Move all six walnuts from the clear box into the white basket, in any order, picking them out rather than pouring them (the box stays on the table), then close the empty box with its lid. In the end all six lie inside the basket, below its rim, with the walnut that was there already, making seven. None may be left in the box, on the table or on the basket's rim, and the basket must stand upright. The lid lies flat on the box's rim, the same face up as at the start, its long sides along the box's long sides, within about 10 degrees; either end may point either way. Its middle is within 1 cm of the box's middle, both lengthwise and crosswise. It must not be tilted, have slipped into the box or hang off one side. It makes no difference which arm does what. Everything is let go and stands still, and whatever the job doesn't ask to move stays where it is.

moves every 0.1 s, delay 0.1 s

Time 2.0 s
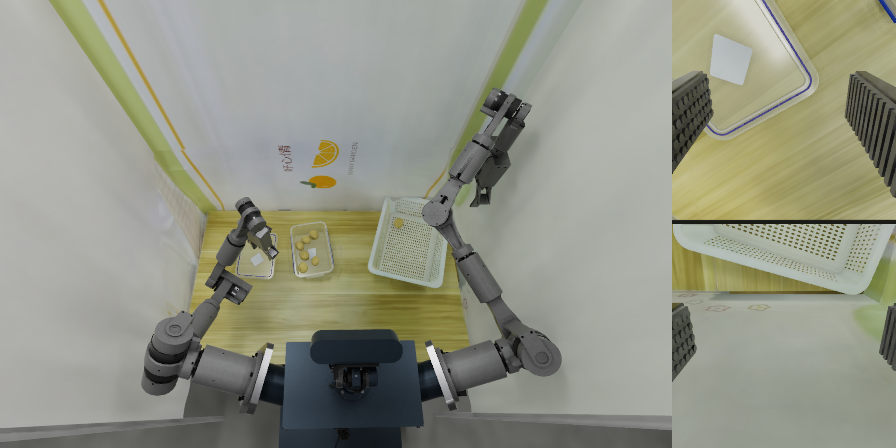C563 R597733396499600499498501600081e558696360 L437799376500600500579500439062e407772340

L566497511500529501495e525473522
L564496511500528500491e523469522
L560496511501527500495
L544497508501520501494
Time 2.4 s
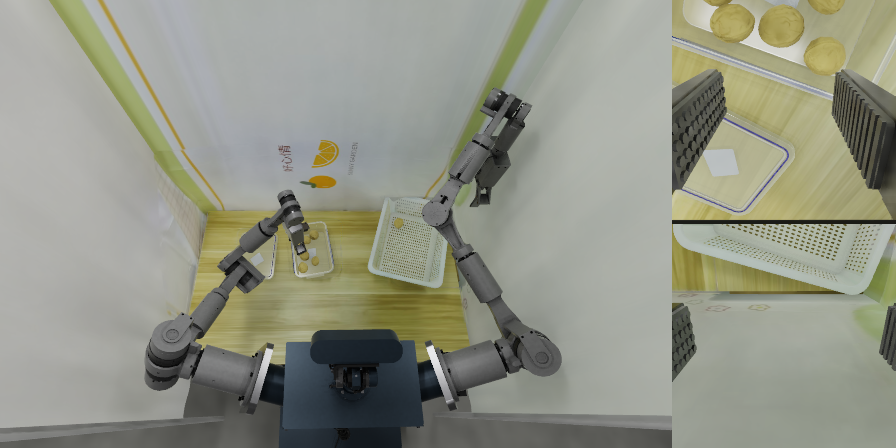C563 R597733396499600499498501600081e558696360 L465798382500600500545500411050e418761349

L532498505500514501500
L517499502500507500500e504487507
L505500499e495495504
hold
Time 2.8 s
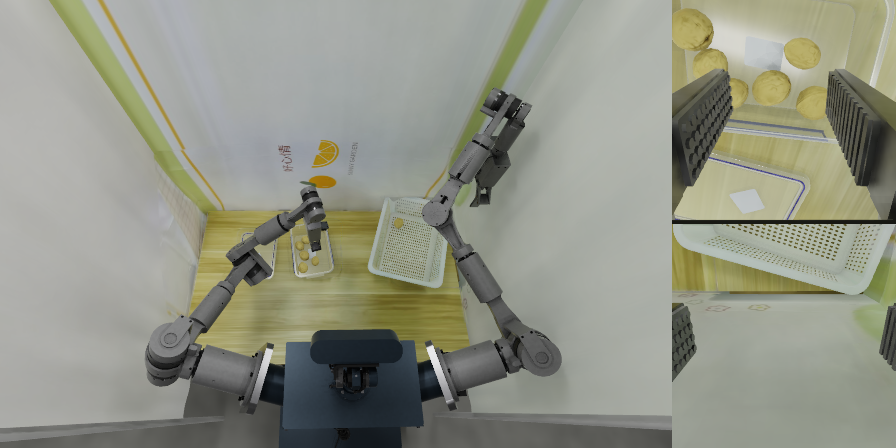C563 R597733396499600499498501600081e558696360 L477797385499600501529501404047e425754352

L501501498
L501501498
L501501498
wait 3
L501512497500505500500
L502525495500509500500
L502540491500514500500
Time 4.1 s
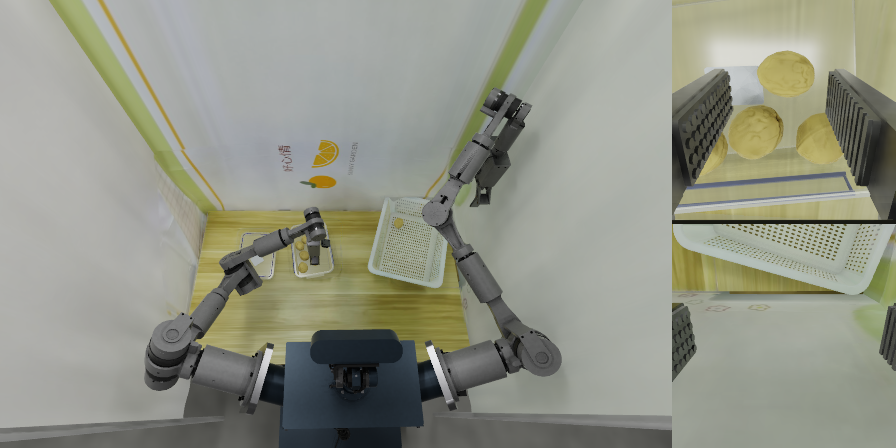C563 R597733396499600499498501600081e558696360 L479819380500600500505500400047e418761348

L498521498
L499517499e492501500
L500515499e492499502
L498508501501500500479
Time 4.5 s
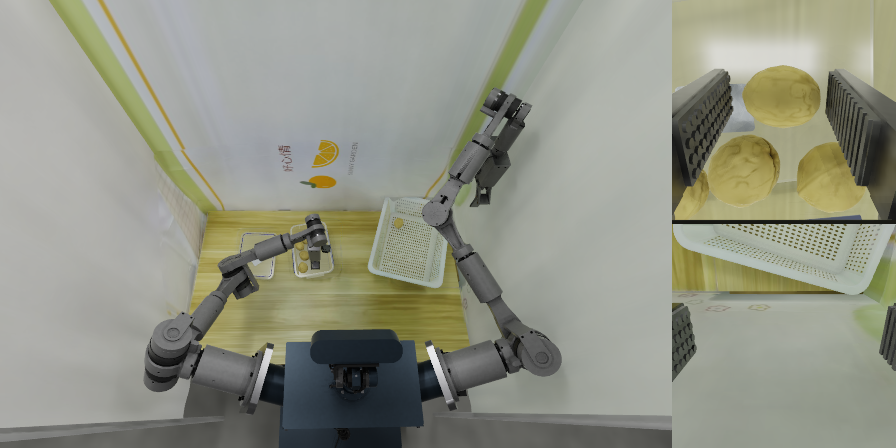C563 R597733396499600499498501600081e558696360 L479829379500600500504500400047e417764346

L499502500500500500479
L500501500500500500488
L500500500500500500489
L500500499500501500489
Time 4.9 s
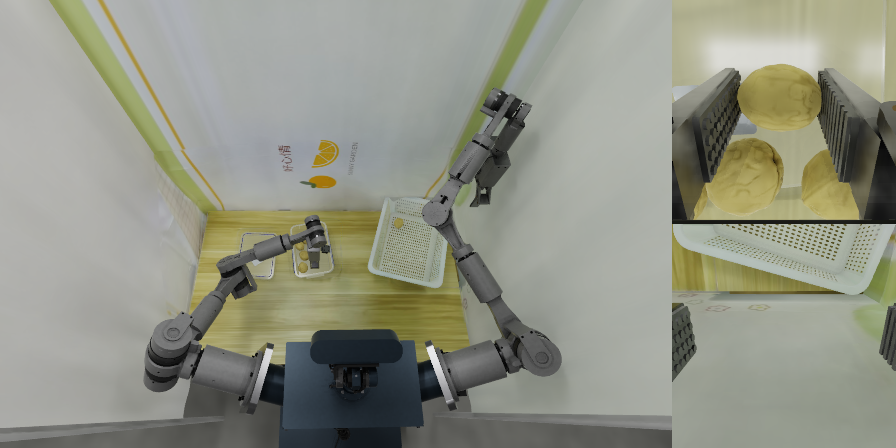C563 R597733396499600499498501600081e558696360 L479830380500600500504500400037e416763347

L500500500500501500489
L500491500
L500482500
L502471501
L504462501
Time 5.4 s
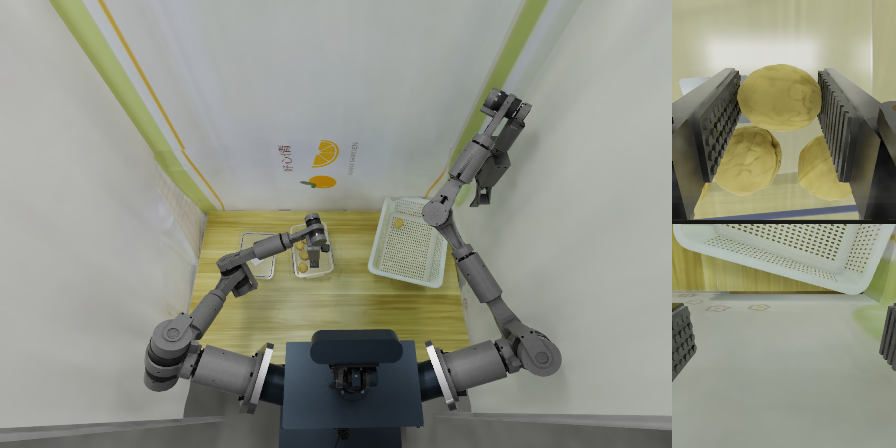C563 R597733396499600499498501600081e558696360 L478825379499600500503500400037e416761348

L508464503e505477516
L510469503e506476515
L505483503
L502495502
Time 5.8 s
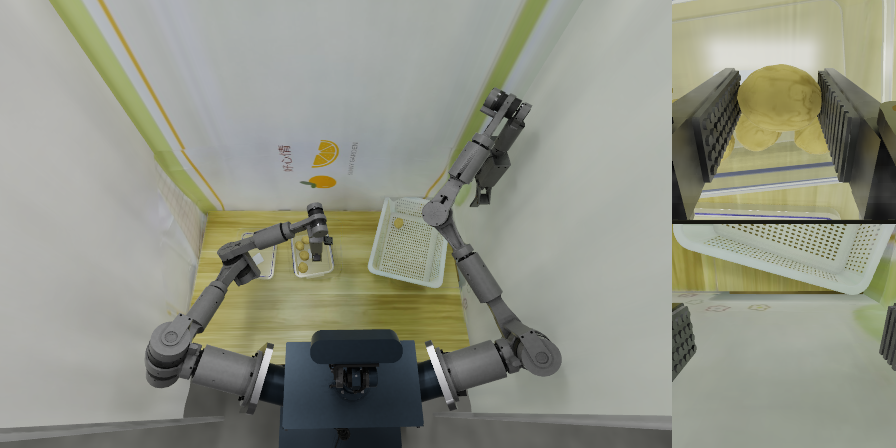C563 R597733396499600499498501600081e558696360 L481811380500600500503500400037e419754353

hold
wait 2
L513496501502501497490
L526492501503501494490
L541487502505502491490
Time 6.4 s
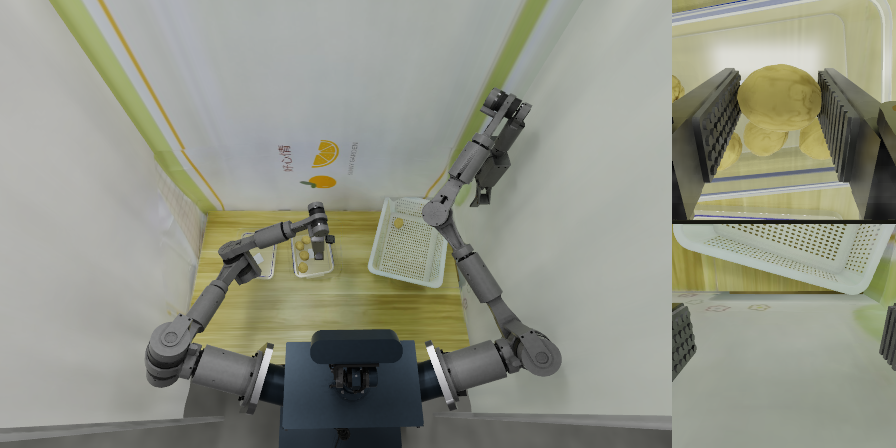C563 R597733396499600499498501600081e558696360 L485810381502600502503502400037e420753354

L553483503507503488490
L557483502508504487490e514490502
L559485503508504487490e513489502
L558489504507504489490
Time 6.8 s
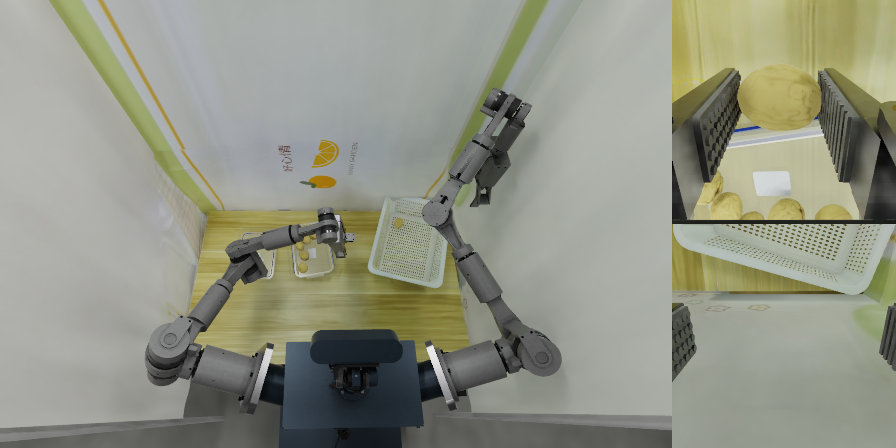C563 R597733396499600499498501600081e558696360 L508803383521597513500513401037e426751354

L559491503507503489490
L561494502507503489490
L561498502506504489490e521491496
L558508503506504489490e517494495
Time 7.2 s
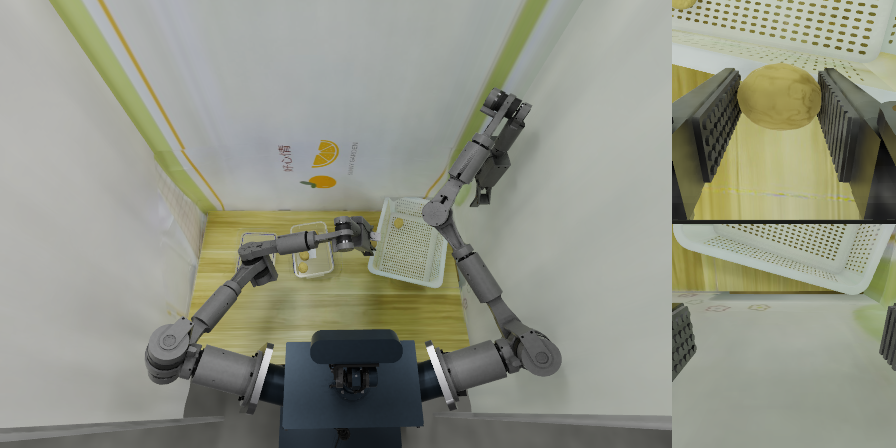C563 R597733396499600499498501600081e558696360 L535799385539590521498524403037e436749351

L553517506507503490490
L539536505503501495490
L525551504
L515544503e514487499
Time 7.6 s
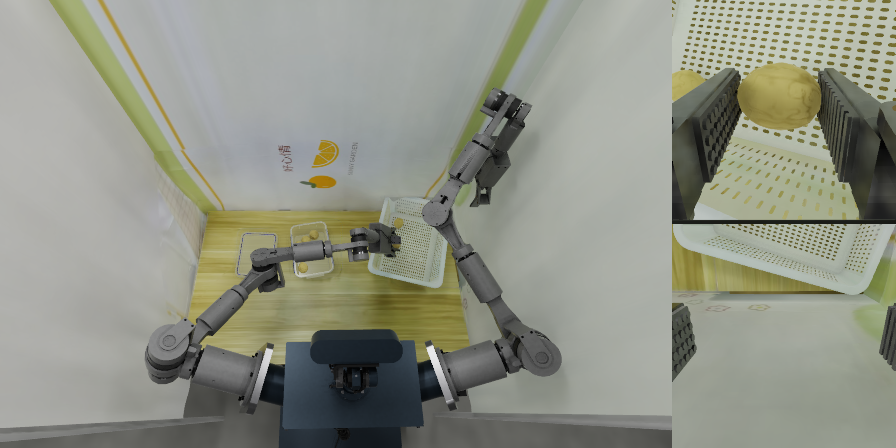C563 R597733396499600499498501600081e558696360 L557813388550583525498530405037e445749347

L506534505e511484503
L503525506502500501515
L501521504502500501515
L501511501500500501513e506491501
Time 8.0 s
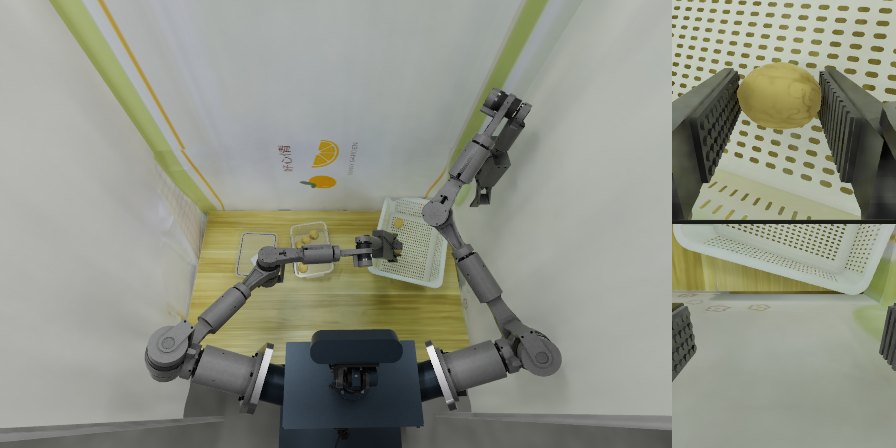C563 R597733396499600499498501600081e558696360 L560825390550582527499531405047e449745347

L499503501e503493502
hold
hold
hold
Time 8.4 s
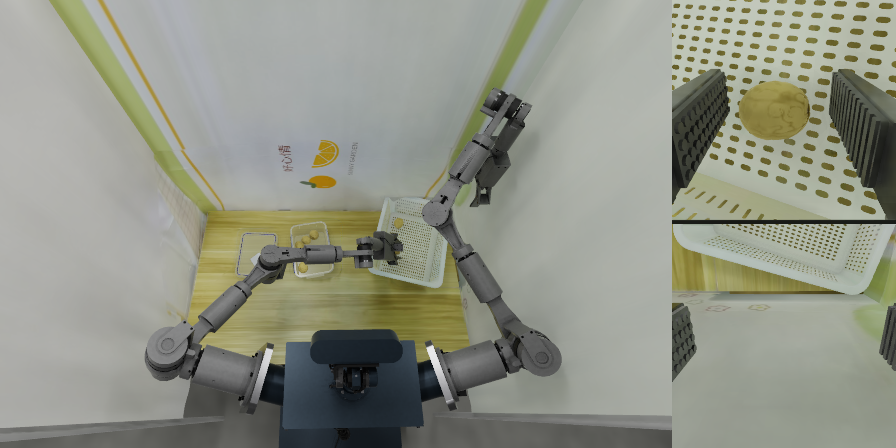C563 R597733396499600499498501600081e558696360 L560826390549583527498532405050e450743348

hold
L498485499
L496470498
L490453499
L485441499
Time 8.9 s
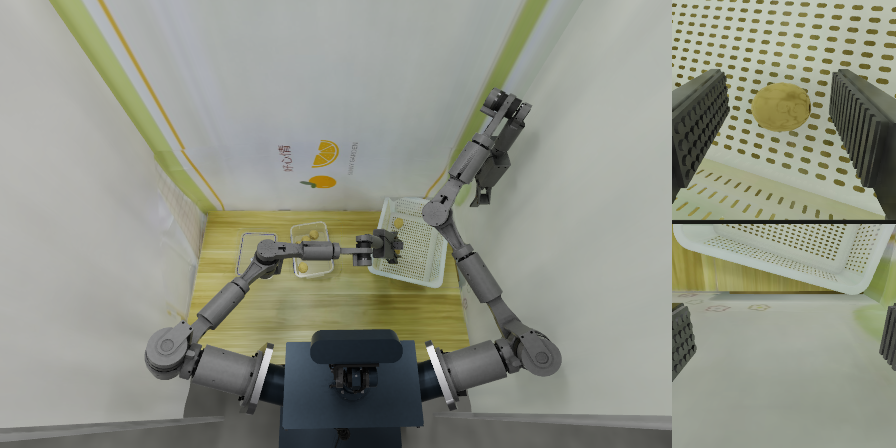C563 R597733396499600499498501600081e558696360 L558817389549583526498531405050e447739351

L469452505497492502500
L452468508492484504500
L443485510491481505500e469484517
L437497512490479506500e468491513
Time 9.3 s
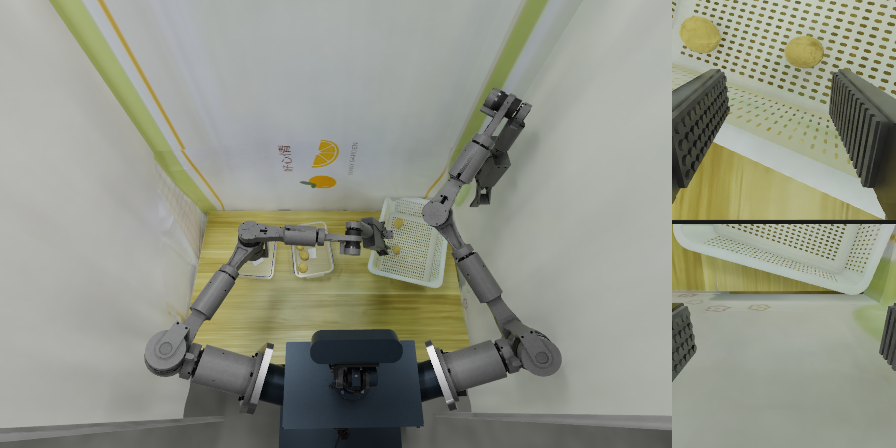C563 R597733396499600499498501600081e558696360 L542800390541587527513523404050e435730359

L435501513490479506500
L436502513490479506500
L436504512490479506500
L436506512490478506500
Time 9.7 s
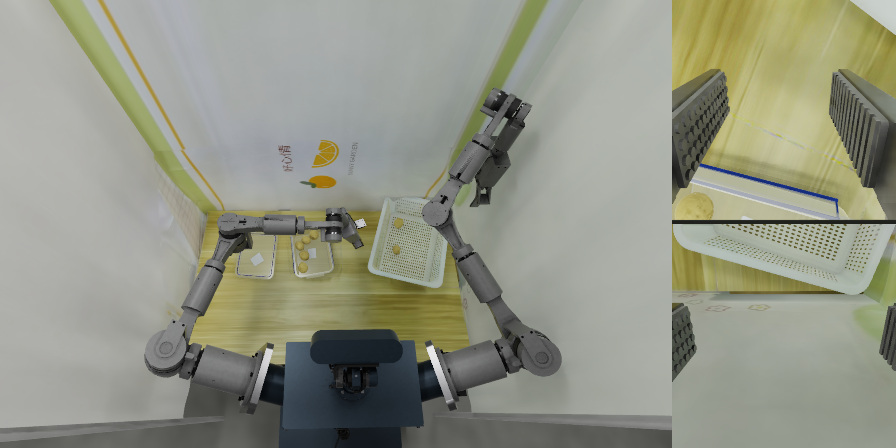C563 R597733396499600499498501600081e558696360 L510801395522595522547510412050e420728364

L437512512491482505500e466514501
L438515512493486504500e462520498
L440520510493487503500
L442522510494488503500
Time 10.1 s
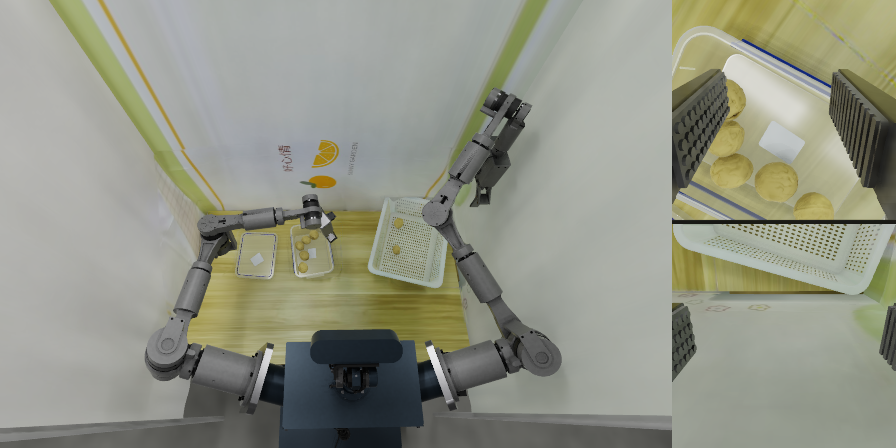C563 R597733396499600499498501600081e558696360 L485806399512598515564504423050e407731364

L456517507496491503500
L471512505497494502500
L486506503498497500500
L496501501
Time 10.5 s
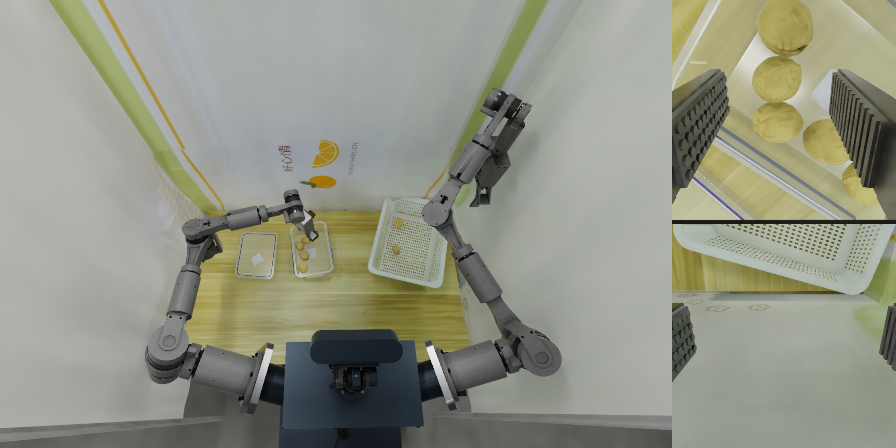C563 R597733396499600499498501600081e558696360 L469813401507599510573502432050e397735362

hold
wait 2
L499510499
L497520498
L498526498
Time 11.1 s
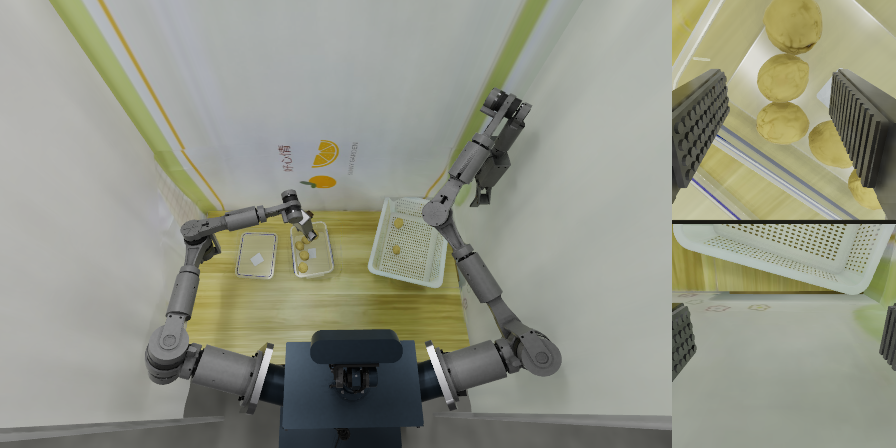C563 R597733396499600499498501600081e558696360 L468815401508599510573501432050e396736362

L500528500
L501523500
L501517500
L501514500
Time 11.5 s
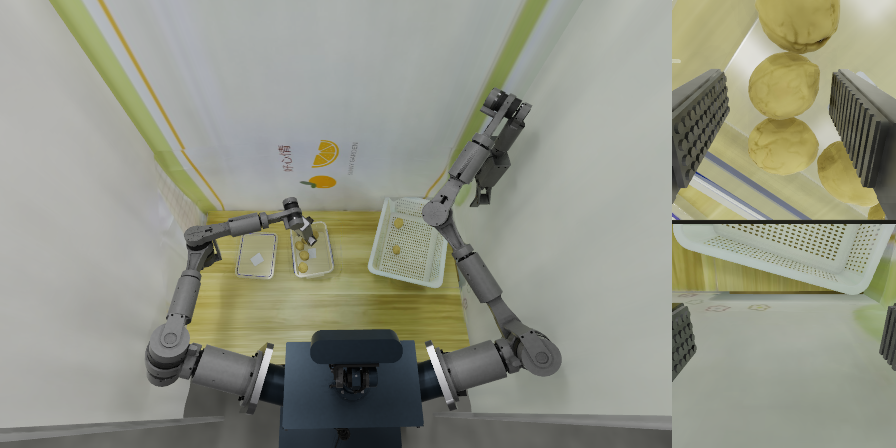C563 R597733396499600499498501600081e558696360 L468826401508599510573501432050e397741360

L500513501
L500507500500500501476
L500502499500500501476e502505498
L501500500500500500484e500505498
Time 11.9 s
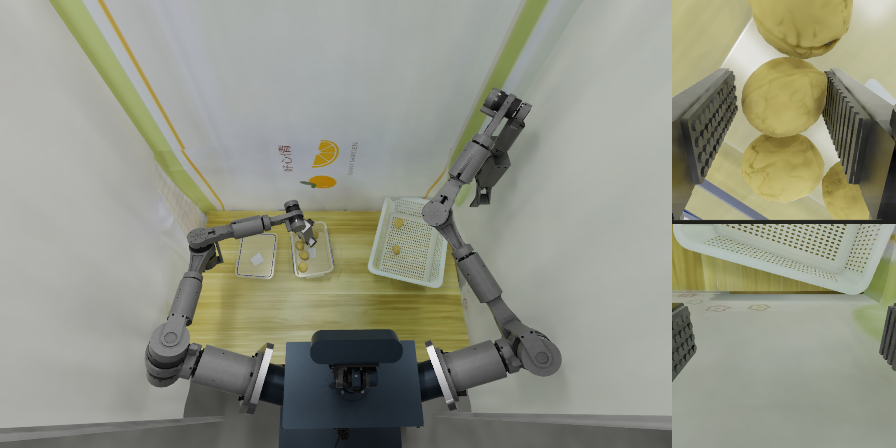C563 R597733396499600499498501600081e558696360 L468830402507599510573502432037e398743359

L501500500500500499490
L500500500500500500490
L499501500500500500490
L500491499
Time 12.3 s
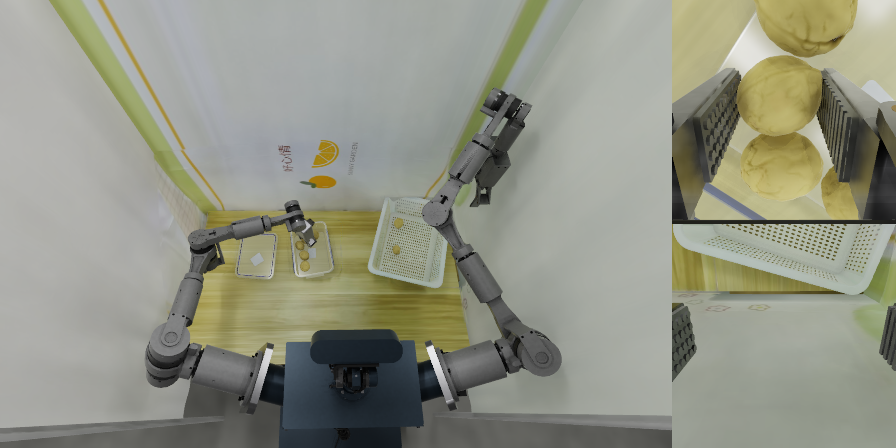C563 R597733396499600499498501600081e558696360 L468830402507599510573501432037e398744359

L499482498
L500471498
L500462498
L505464499
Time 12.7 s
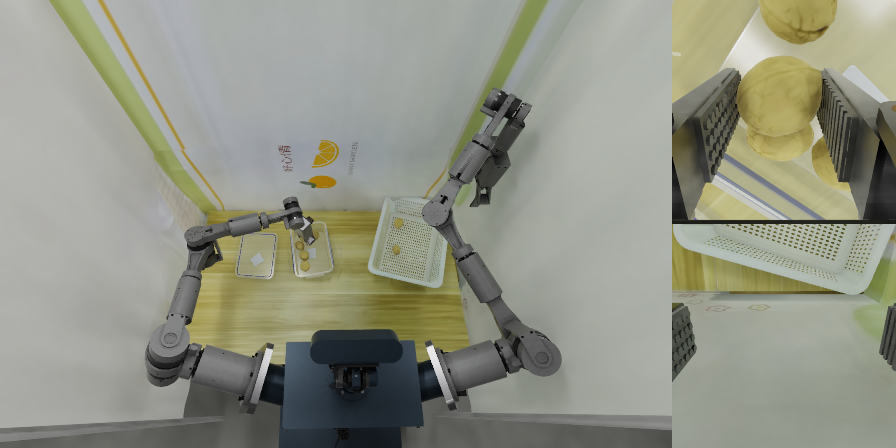C563 R597733396499600499498501600081e558696360 L468821400507599510573501432037e397740360

L508469498
L505483499
L502495501e502503499
Le502505498
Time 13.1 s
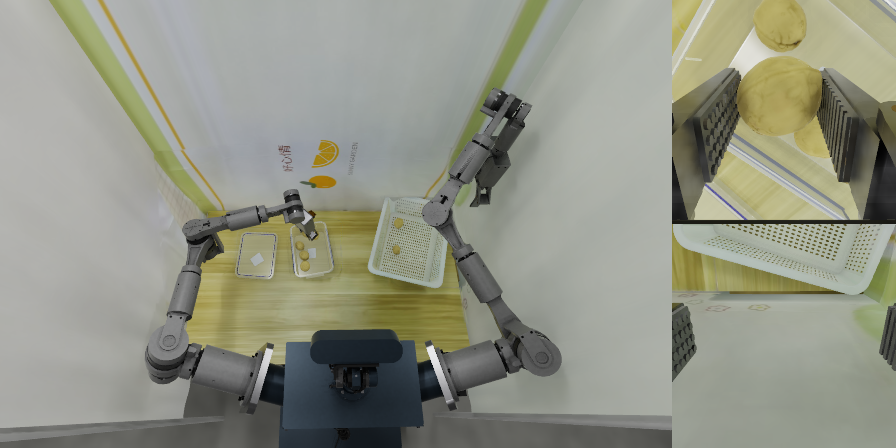C563 R597733396499600499498501600081e558696360 L470810400508599510573502432037e397735362

hold
hold
hold
L514497498502504498490
L529493495504508495490
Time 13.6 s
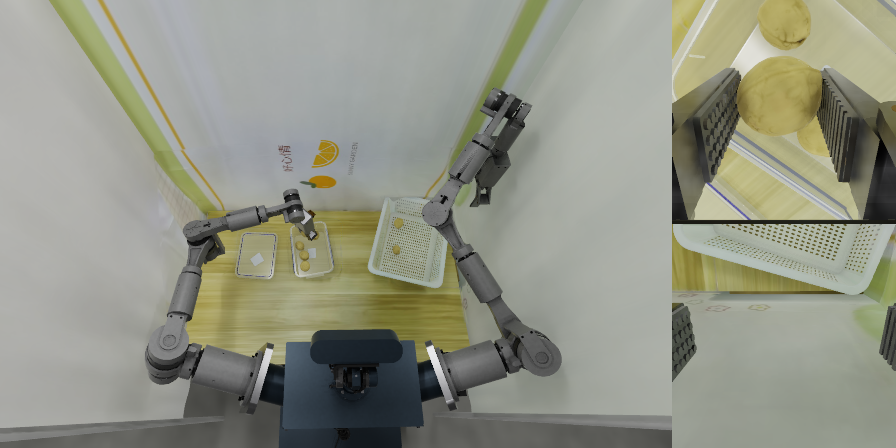C563 R597733396499600499498501600081e558696360 L471810400508599511573502431037e398736362

L546489491507512492490
L558486490509515489490
L562485488509516489490
L562485488509516489490e523514494
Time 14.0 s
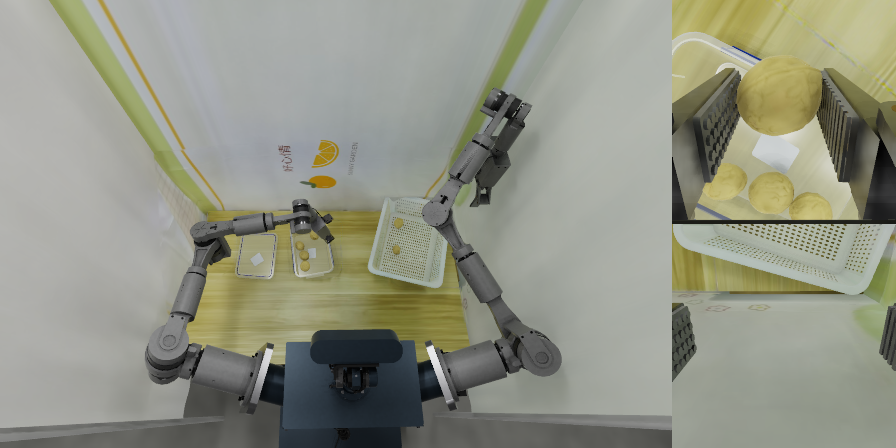C563 R597733396499600499498501600081e558696360 L492805397524595519558502419037e403738361

L564488487509516489490e525517492
L565491486508515489490
L565494487508515490490
L564497487507514491490
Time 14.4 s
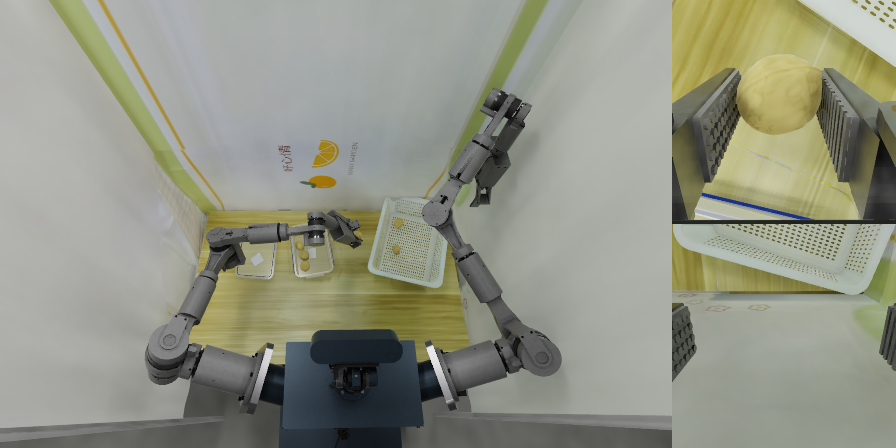C563 R597733396499600499498501600081e558696360 L521800392545586524537506407037e414743359

L564498487507513491490
L565498487508513491490
L563505487508514490490
L563510488508515490490
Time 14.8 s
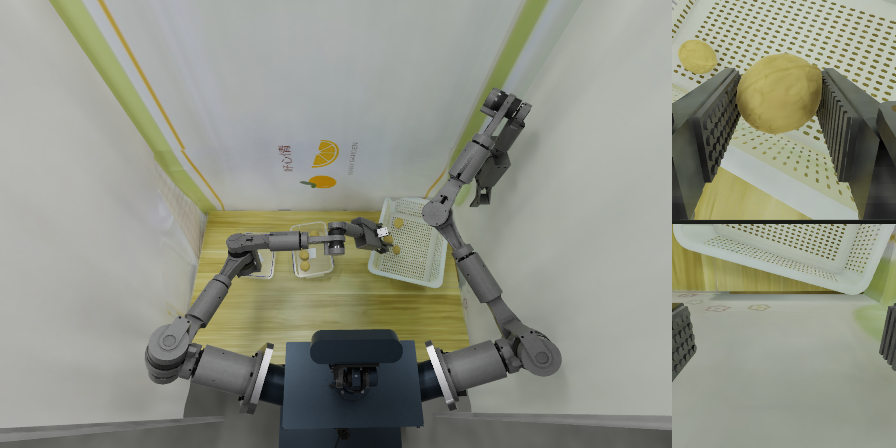C563 R597733396499600499498501600081e558696360 L554798388564574522515516402037e429747354

L549532493505509494490
L535551498
L521549499
L511540500
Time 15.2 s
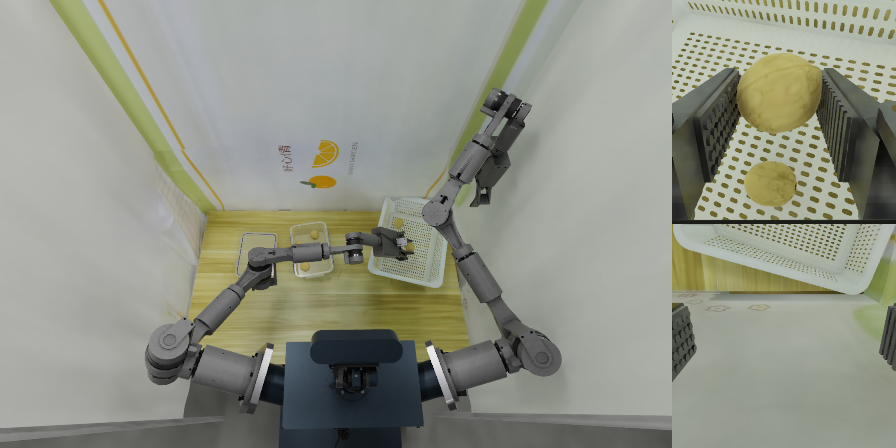C563 R597733396499600499498501600081e558696360 L569813387569569520508520402037e442751348

L507531499499500500515e515489498
L503524501500500501515
L500512503501500501513
L500503501
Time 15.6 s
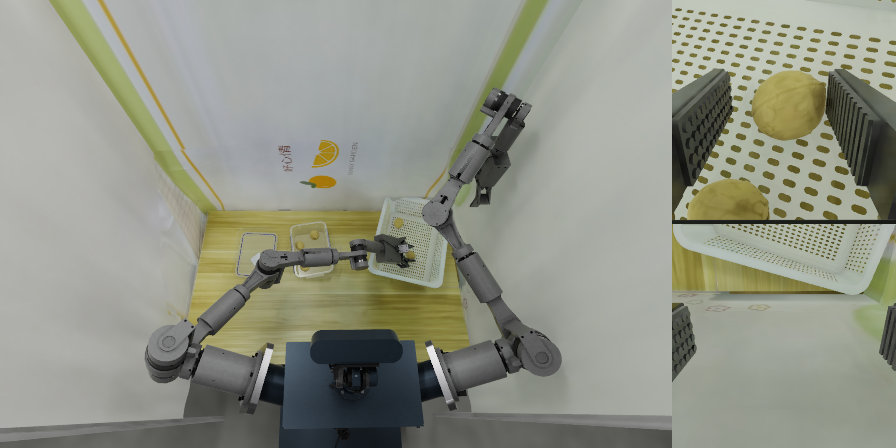C563 R597733396499600499498501600081e558696360 L572825387569569519509519402048e448748345

hold
hold
hold
L497486499
L495472499
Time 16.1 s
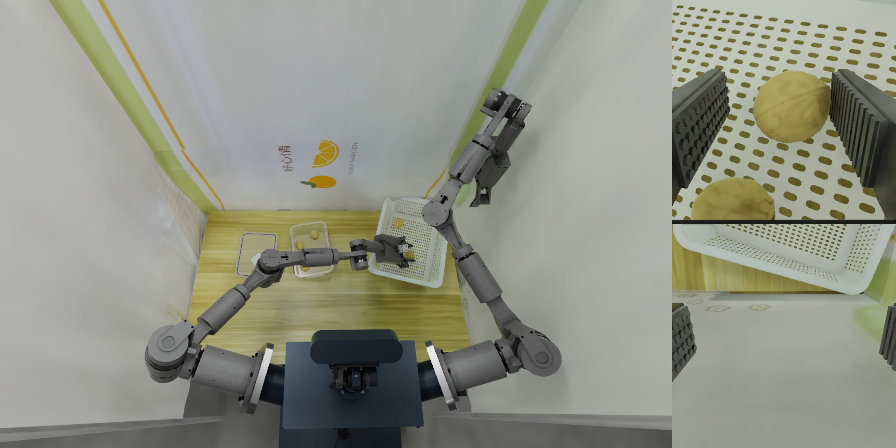C563 R597733396499600499498501600081e558696360 L572824386569570520509519402050e447746348

L491456500
L487444500
L476453505498493502500
L467466508494486504500
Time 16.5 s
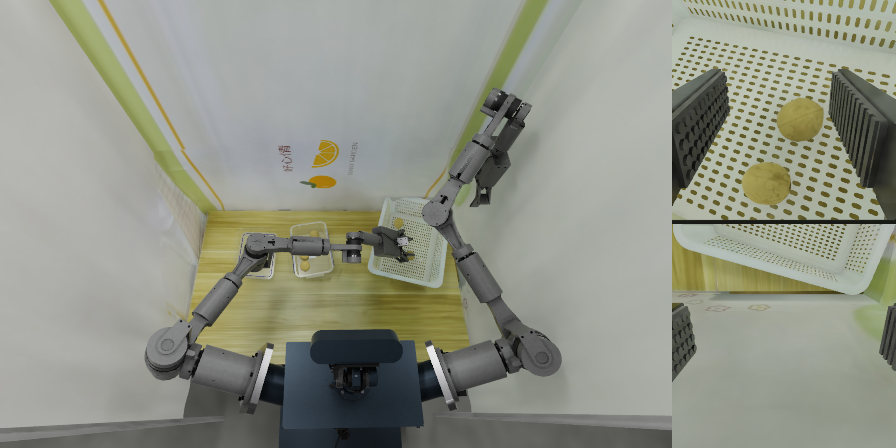C563 R597733396499600499498501600081e558696360 L565804387567571522514518403050e438738355

L461482510491481505500
L456493512490477506500
L453499512490477506500
L452501512489477506500
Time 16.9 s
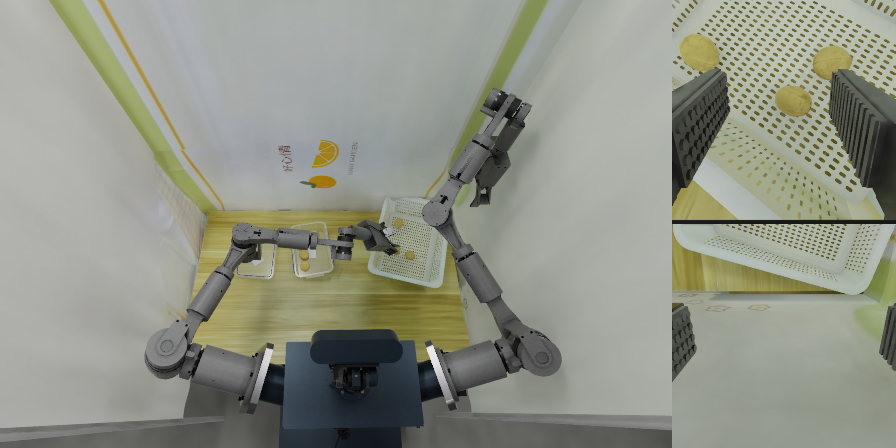C563 R597733396499600499498501600081e558696360 L548800390554579529540507409050e431734360

L452501512489476506500
L452500512489476506500
L453501512489476507500
L453502512489476507500
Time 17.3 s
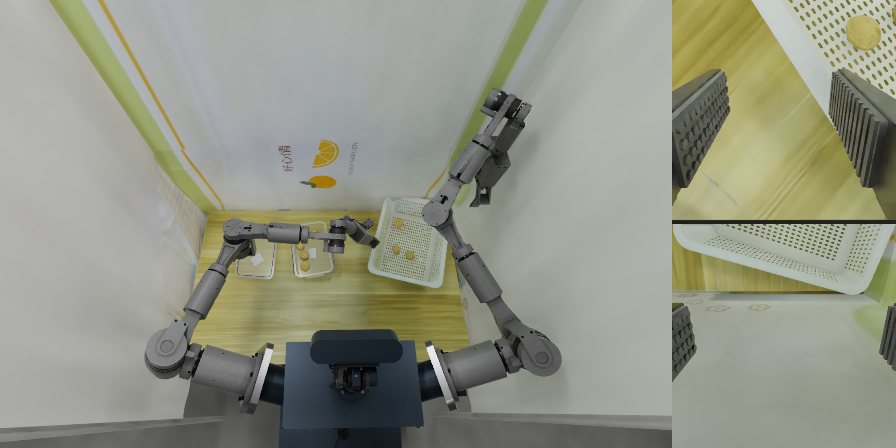C563 R597733396499600499498501600081e558696360 L523801395531590531574497433050e425731362

L452504512490477506500
L451506512490477506500
L447512513490479505500
L443515514492482505500
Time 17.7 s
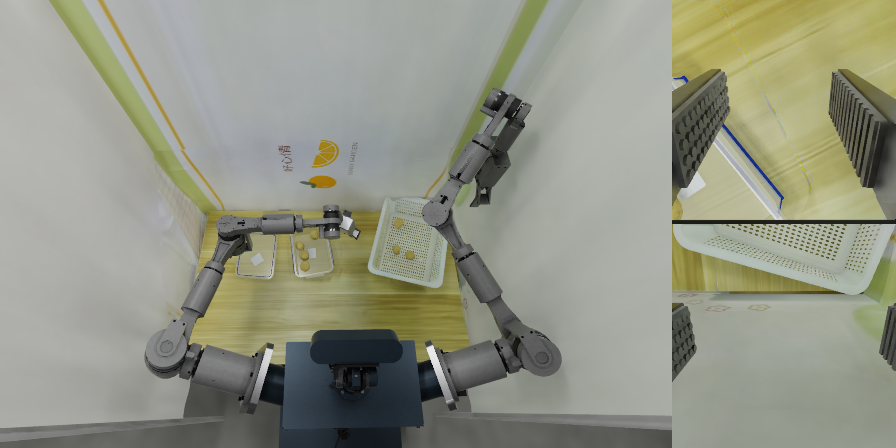C563 R597733396499600499498501600081e558696360 L504803399515596525591496460050e421730363

L442518514492483505500e476515499
L446520514492483504500e478518497
L461517508494487503500
L473511506496491502500
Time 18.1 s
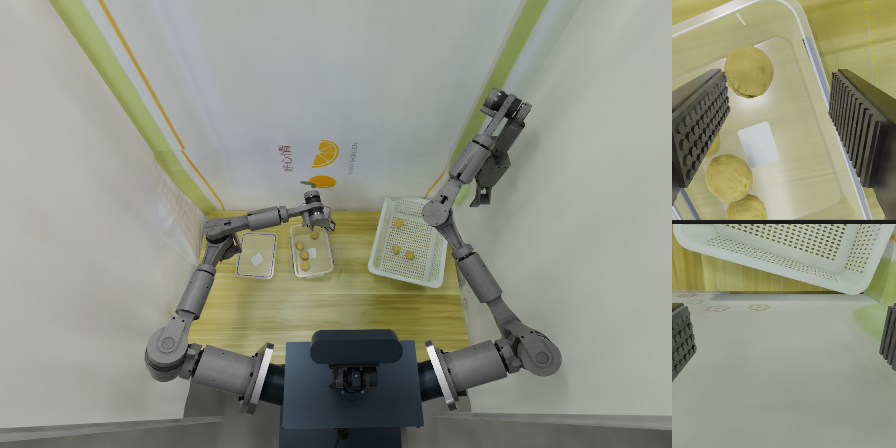C563 R597733396499600499498501600081e558696360 L480811405503599515599499485050e411734363

L487505503498496501500
L497501501
hold
hold
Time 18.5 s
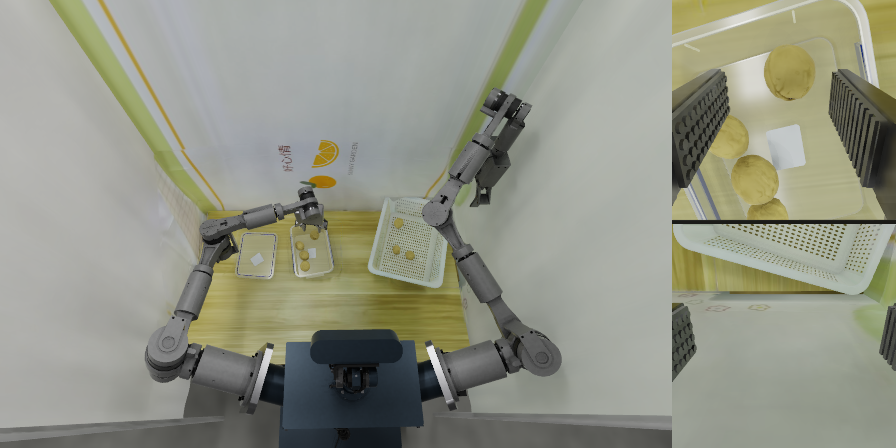C563 R597733396499600499498501600081e558696360 L475813406501599513600500491050e409736362

L501511500
L502522500
L502525499
L502524499
L500520500
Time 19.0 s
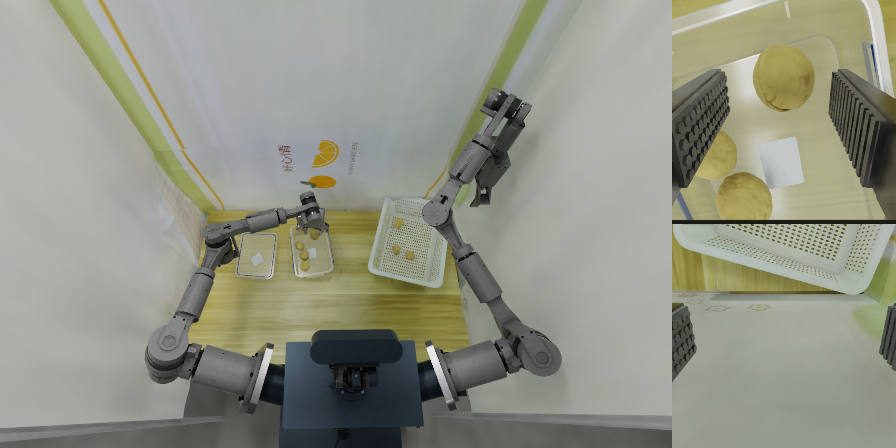C563 R597733396499600499498501600081e558696360 L476821406501599513600500491050e410739361

L500517501
L500515501
L500514501
L500509500500500500477
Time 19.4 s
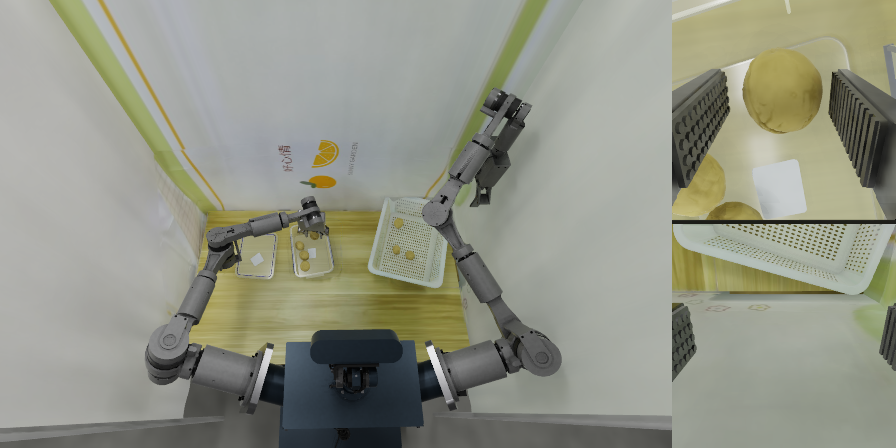C563 R597733396499600499498501600081e558696360 L476829407501599513600500491050e412743360

L500503499500500500477
L500500500500500500485
L500500500500500500491
L500500500500500500491
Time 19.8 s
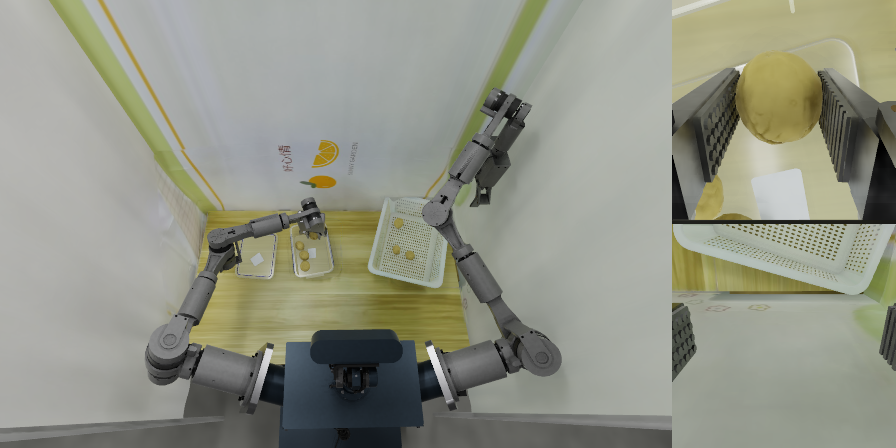C563 R597733396499600499498501600081e558696360 L476830407501599513600500491036e412743359

L500500500500500500491
L500491499
L499482498
L501471497
L503462496e499490505
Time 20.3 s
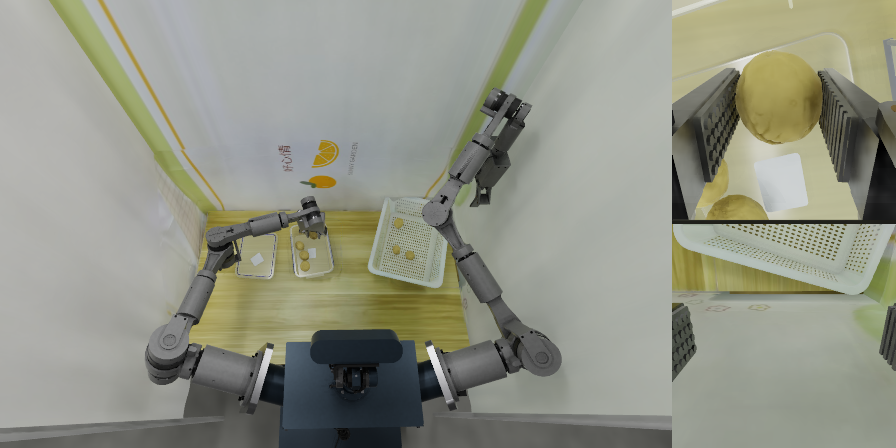C563 R597733396499600499498501600081e558696360 L476823405501599513600500491036e411741360

L507464497e504491504
L511469496
L507483498
L502495501
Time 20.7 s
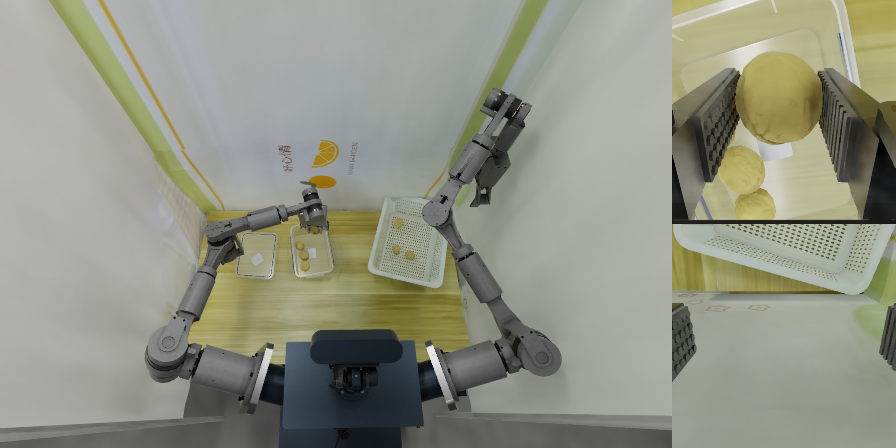C563 R597733396499600499498501600081e558696360 L479810404502599513600500490036e412737362

L500500500
hold
L510497499503505499490
L520494498506511498490
L533491497510517497490
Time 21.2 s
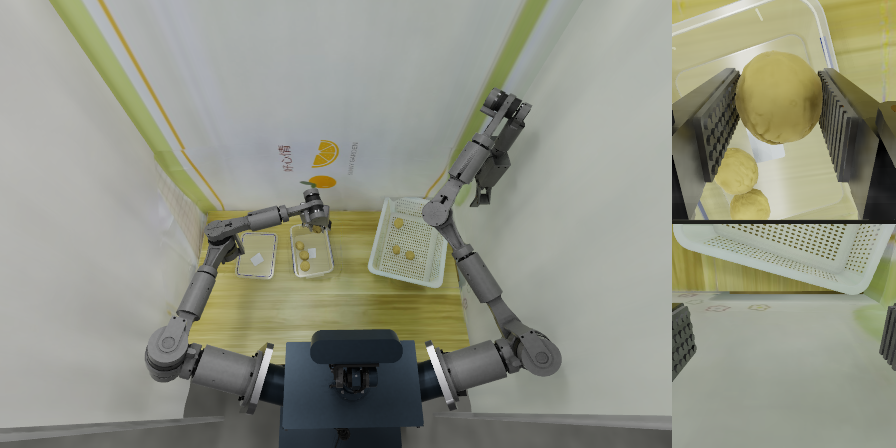C563 R597733396499600499498501600081e558696360 L483809404504598517599499483036e413736362

L542489497513521496490
L545488495514523496490
L545488496514523496490
L545489496514523495490e508509495
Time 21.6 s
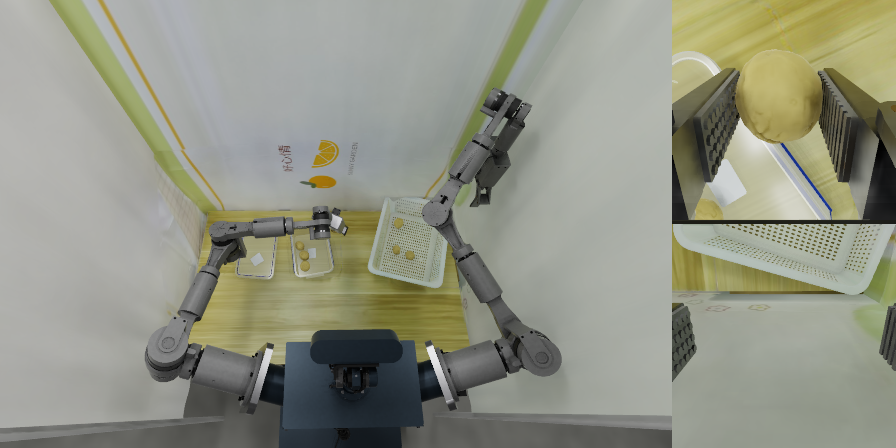C563 R597733396499600499498501600081e558696360 L500804403516593532589500454036e416737362

L545490495514523496490e507511495
L549493493513523496490
L552494495514523495490
L553496495514522496490
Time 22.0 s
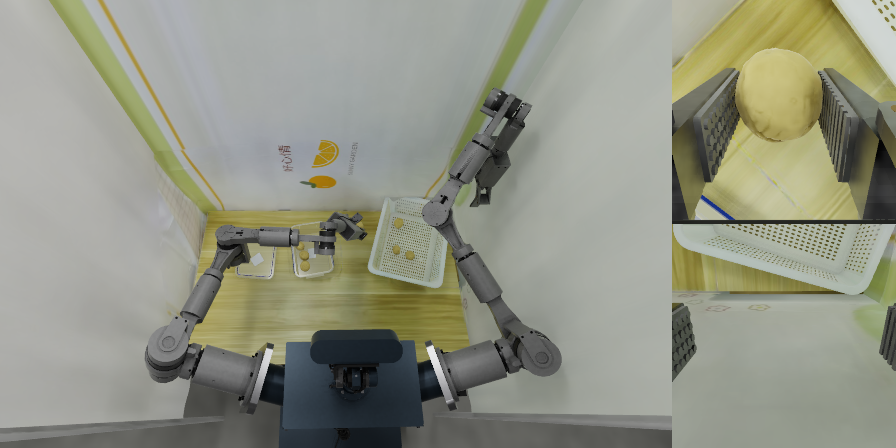C563 R597733396499600499498501600081e558696360 L525799402539581543563510423036e420740360

L553498494514522496490
L554499494514523496490
L554500495513523496490
L550507496514522496490
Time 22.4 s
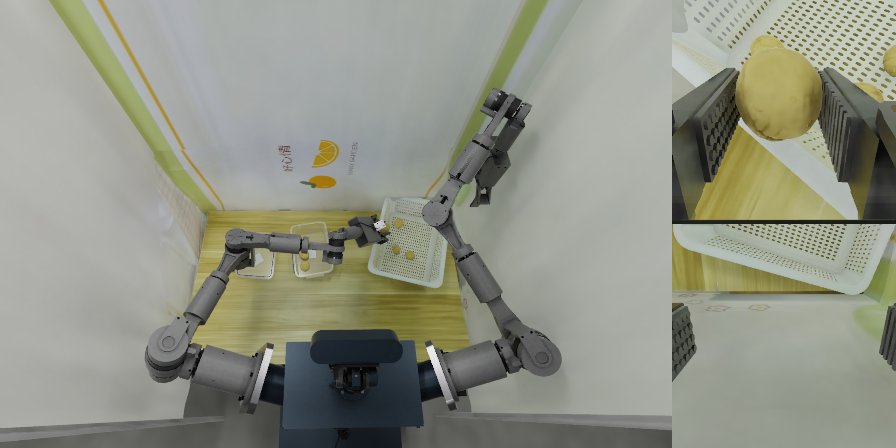C563 R597733396499600499498501600081e558696360 L546798400557570543538524410036e426741358

L545512497514522496490
L536531500508513498490
L530547506502503500490
L520545503
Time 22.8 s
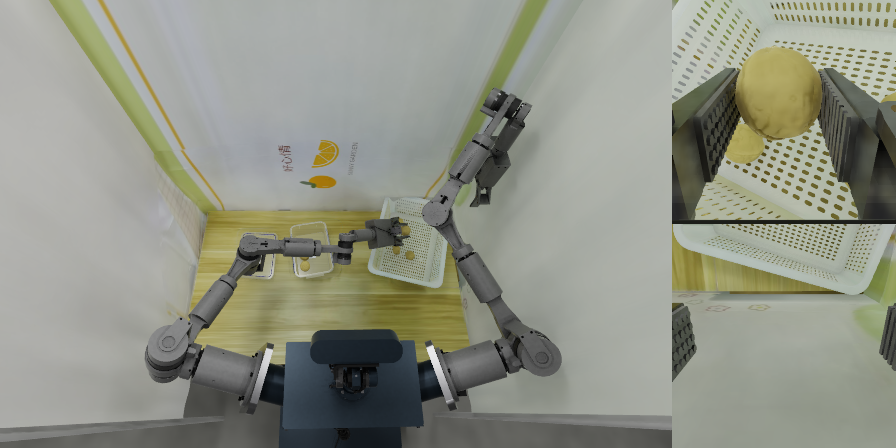C563 R597733396499600499498501600081e558696360 L567810401570561537516537408036e437745352

L511536502
L506528502500500501515
L504522501500500501515
L502511500500500500513
